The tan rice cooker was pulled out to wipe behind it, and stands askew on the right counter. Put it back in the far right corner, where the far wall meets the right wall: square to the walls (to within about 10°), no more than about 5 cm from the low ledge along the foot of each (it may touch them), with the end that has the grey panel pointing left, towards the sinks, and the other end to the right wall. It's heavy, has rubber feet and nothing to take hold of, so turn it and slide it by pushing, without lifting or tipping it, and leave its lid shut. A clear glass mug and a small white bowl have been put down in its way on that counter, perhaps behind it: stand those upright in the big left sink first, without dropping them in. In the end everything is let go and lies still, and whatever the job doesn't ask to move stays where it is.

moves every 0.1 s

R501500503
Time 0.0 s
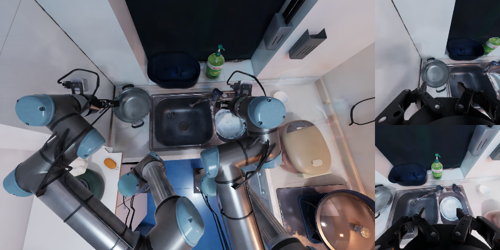C575 R548645317502589546600500496087 L409644318501588548600500499088

R506500512499501499500
R513502527499502498500
R524504545498504496500
R538509563496506495500
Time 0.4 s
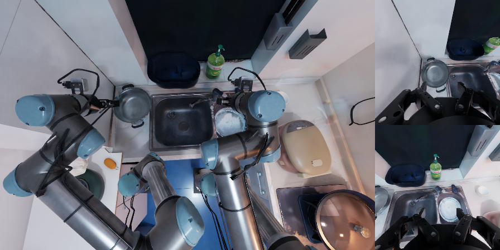C575 R551646322504589545600498494087 L409644318501588548600500499088

R554517579495507493500
R573528591494508493500
R594542599493509492500
R579537577494507494500
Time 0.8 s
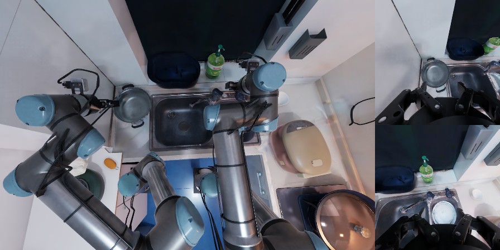C575 R563650340511590541599493489087 L409644318501588548600500499088

R595550576493508494500
R611564572493508495500
R592554556494507496500
R611570554493507496500
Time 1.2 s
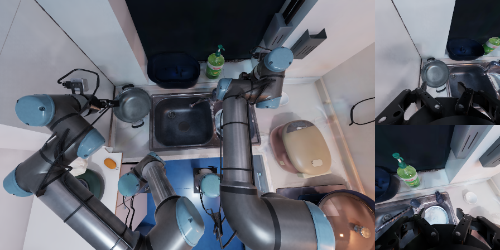C575 R589664360519592534598487483087 L409644318501588548600500499088

R584554536495505497500
R602569534494506497500
R618584527493507497500
R597570520495505498500
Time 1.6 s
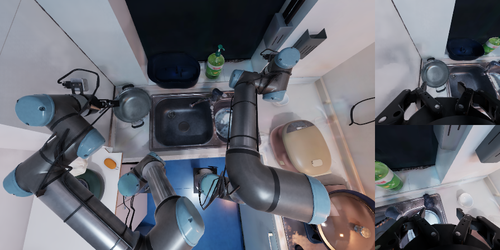C575 R612680369523593529596483478087 L409644318501588548600500499088

R608581513494506498500
R609586504494506498500
R586569500495504499500
R584570495496504499500
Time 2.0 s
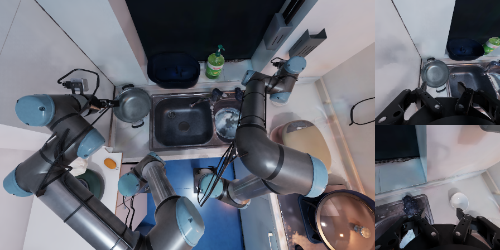C575 R637698371525594523595481475087 L409644318501588548600500499088

R573562491496504499500
R559551491497503499500
R542537493498502500500
R526523495
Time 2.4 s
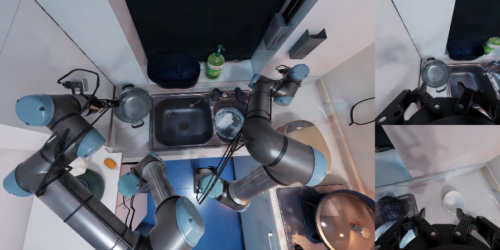C575 R651711369526594520594479473087 L409644318501588548600500499088

R514512498
R507506499
R503503500
R502502500
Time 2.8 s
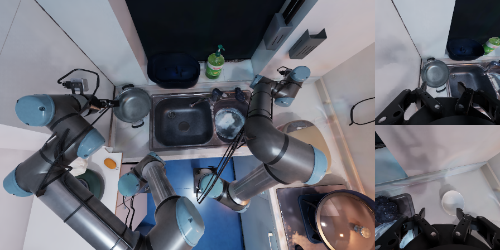C575 R654713369526595519594480473087 L409644318501588548600500499088

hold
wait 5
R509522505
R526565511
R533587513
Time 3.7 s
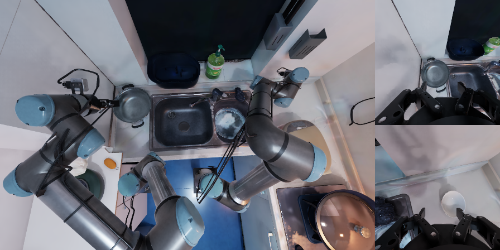C575 R656719370526595519594480473087 L409644318501588548600500499088

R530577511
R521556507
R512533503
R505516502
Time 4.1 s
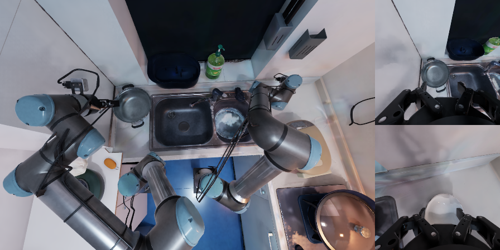C575 R662734372526595519594480473087 L409644318501588548600500499088

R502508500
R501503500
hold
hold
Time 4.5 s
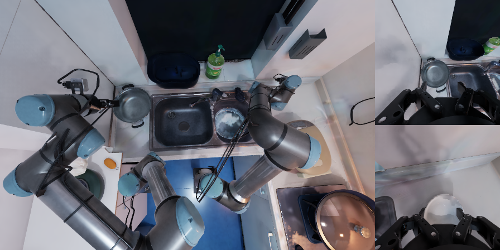C575 R662735372526595520594480473087 L409644318501588548600500499088

hold
R489501501
R469501502
R458501502
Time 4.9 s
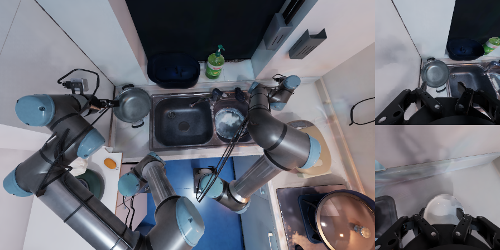C575 R660736372526595519594480473087 L409644318501588548600500499088

R462498502
R472498502
R483498501
R491498501
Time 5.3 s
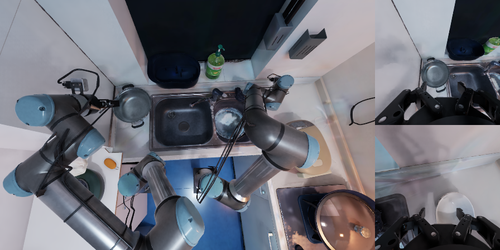C575 R653736373526595519594480473087 L409644318501588548600500499088

R495498501
R497498500
R498498500
R499498500
R499498500
R499498501
R499498501
R499498501
R499498501
R499498501
R499498500
R499498500
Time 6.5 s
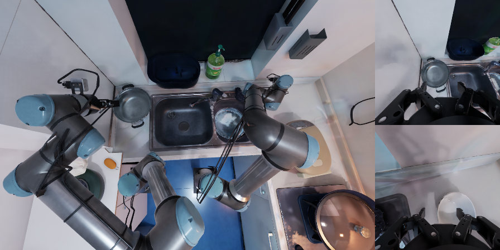C575 R652736373526595519594480473087 L409644318501588548600500499088

hold
hold
hold
hold
hold
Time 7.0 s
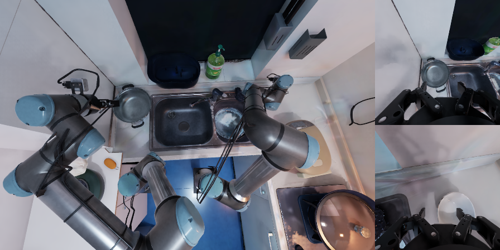C575 R652735373526595519594480473087 L409644318501588548600500499088

R496500500500500500476
R492500500500500500476
R493500500500500500460
R494500500500500500460
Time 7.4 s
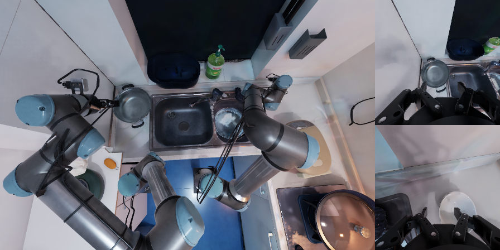C575 R650736373526595519594480473071 L409644318501588548600500499088

R497500500500500500460
R499500500500500500460
R500500501500500500460
R500500501500500500460
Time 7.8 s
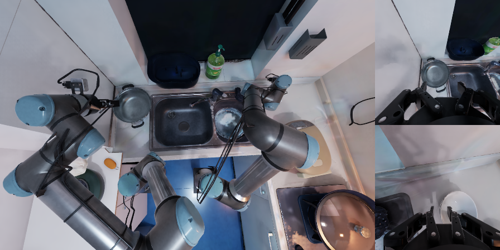C575 R650736373526595519594480473036 L409644318501588548600500499088

R500500501500500500460
R501500500500500500470
R501500500500500500481
R501500500500500500490
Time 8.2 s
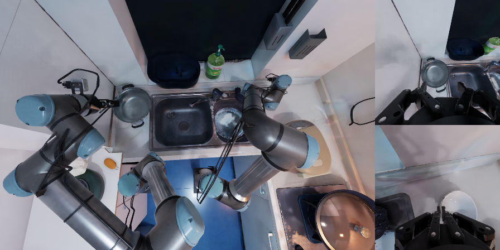C575 R650736373526595519594480473007 L409644318501588548600500499088

R501500500500500500492
R501500500500500500492
R501500500500500500492
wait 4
R495480497500498500492
R490460495500497500492
R476445487500495500492
R464436480500493500492
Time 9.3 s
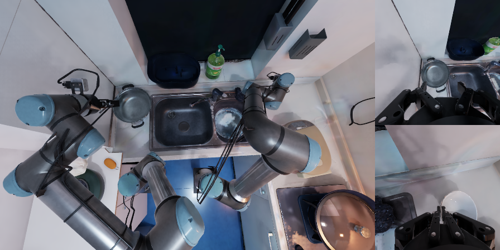C575 R648728371526595520595480475007 L409644318501588548600500499088

R452436474500492500492
R445437469500492500492
R441440467500492500492
R438442465500492500492
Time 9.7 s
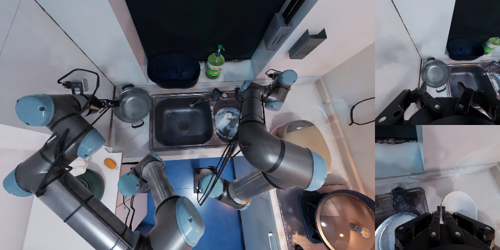C575 R638715366525595521596480480007 L409644318501588548600500499088

R452456473500494500492
R451458472500495500492
R450457471500495500492
R444454468500494500492
